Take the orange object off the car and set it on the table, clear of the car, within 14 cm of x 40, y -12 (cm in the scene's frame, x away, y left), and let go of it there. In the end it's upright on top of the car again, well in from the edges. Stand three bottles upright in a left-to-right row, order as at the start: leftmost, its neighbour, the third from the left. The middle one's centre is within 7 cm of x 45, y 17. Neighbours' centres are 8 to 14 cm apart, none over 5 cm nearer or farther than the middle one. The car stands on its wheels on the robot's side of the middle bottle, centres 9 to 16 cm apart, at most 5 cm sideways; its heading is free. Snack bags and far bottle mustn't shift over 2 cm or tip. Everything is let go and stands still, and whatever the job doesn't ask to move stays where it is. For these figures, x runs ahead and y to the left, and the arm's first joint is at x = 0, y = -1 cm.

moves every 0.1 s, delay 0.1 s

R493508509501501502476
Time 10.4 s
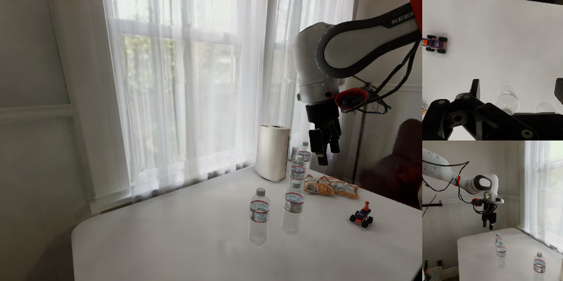C517 R578562385526596491429513431088e645474310

R487517518502502504476
R480525527503504508480
R478531532504507511489
R477533533505508514500
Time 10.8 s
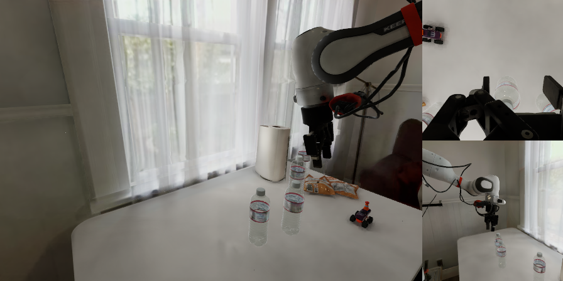C517 R573567392520598495427511432064e643474312

R479532529504508514500
R482527524504508512500
R485522519503507510500
R487518515502506509500
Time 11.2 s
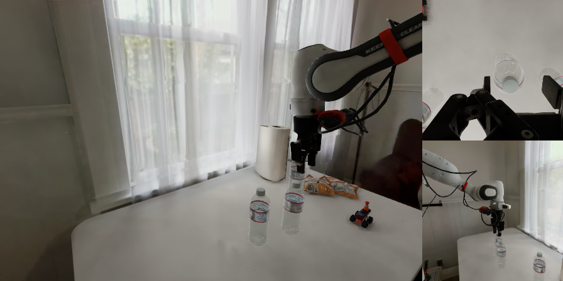C517 R568576401508600499422505437064e640475317

R489514512502505508500
R493509508501504506500
R495509505501503504500
R496508503500502503500
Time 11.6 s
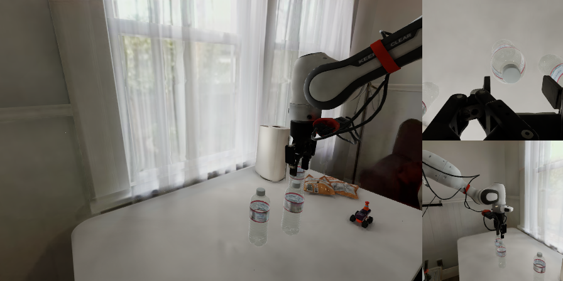C517 R565580404503600500421502439064e639475319

R496509503500502502500
R497510503500502502500
R497511503500502502500
R497511504500502502500
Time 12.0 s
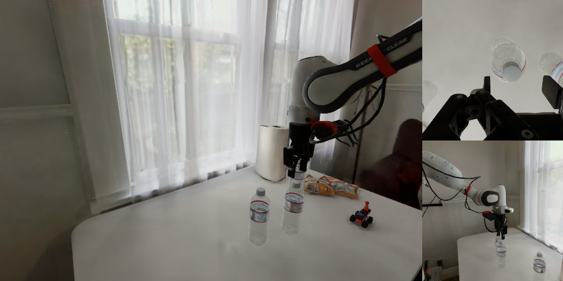C517 R564582405502600501421502439064e638475320

R498508503500502502500
R499505502499502502500
R499502501
hold
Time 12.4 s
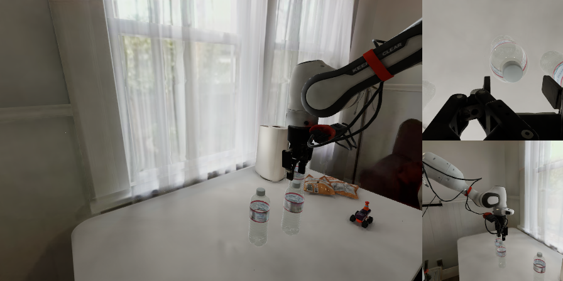C517 R564584405502600501421502439064e638476321

hold
hold
R501510500
R503519500
R503527499
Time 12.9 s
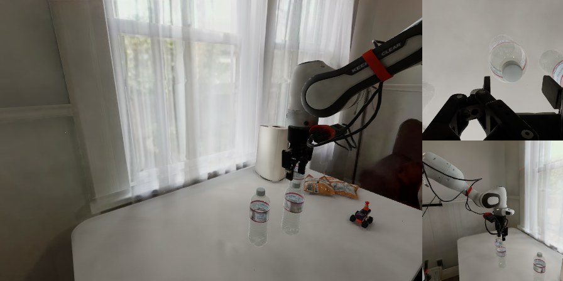C517 R564585405501600500420501440064e637476321

R503530498
R502522499500501500460
R501513499500501500460
R501504500501501500460
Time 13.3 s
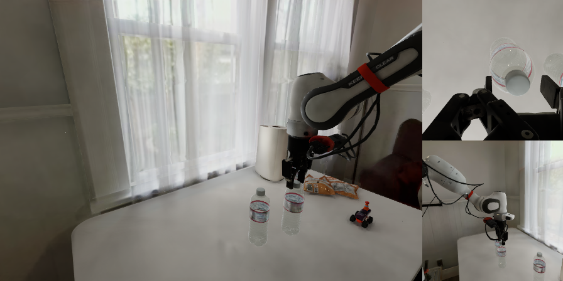C517 R564593405500600500420500441051e636476323

R501500500501500500460
R501499500501500500460
R501500499501500500468
R502500499500500500472
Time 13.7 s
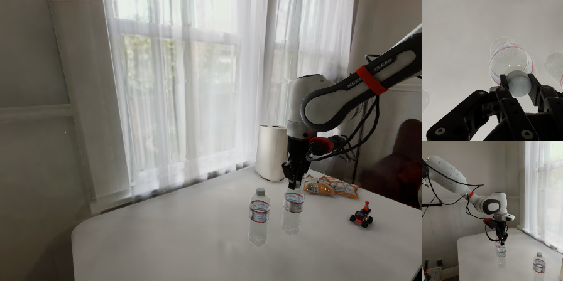C517 R564593405500600500419500441028e636476324

R502500499500500500472
R502500499500500500472
R502500499
R502500499
R502500499
R502500499
R502490499
R502481499
R501470498
R501460498
R500462499
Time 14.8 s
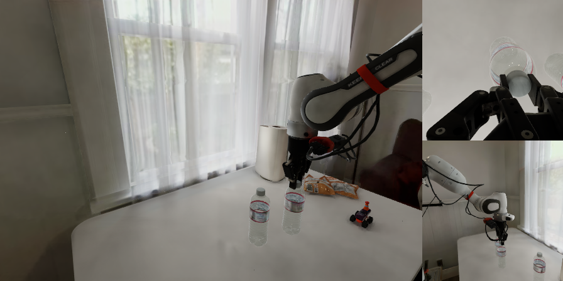C517 R565591405501600500419500441028e636476323

R499468500
R498476500
R498483500
R498487501
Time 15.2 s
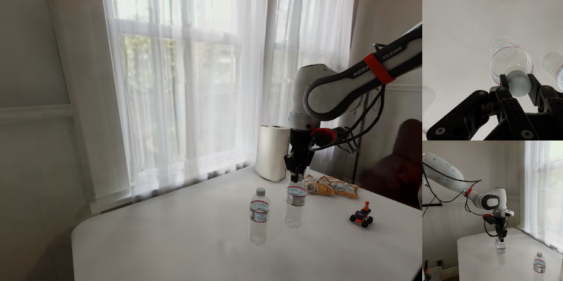C517 R565586405500600500419500441028e638476321

R498490501
R498490501
R498490501
R498491501
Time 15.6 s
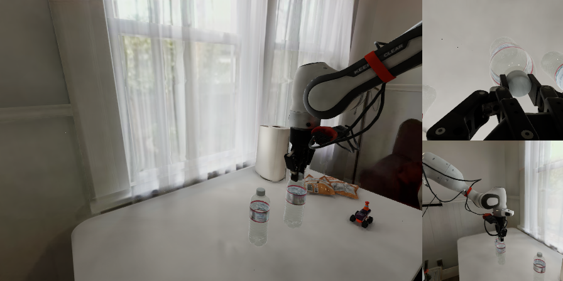C517 R565585405500600500419500441028e638475320

R498493500
R498493500
R499494500
R499495500
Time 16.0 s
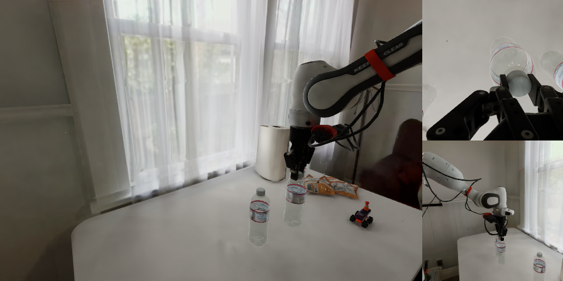C517 R565584405500600500419500441028e638475320

R499496500
R499496500
R492497488
R485499476
R478502464
R474505456
